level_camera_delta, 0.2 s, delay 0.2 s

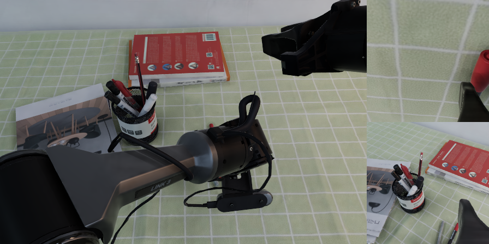R 109 230 305, -54 48 69, 81 9 58, 25. L 60 523 310, -3 91 41, -100 0 -9, 22. Camera 558, -2 78 62, 100 3 0

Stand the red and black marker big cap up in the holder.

R500500500500500500500 L501512499501500500499
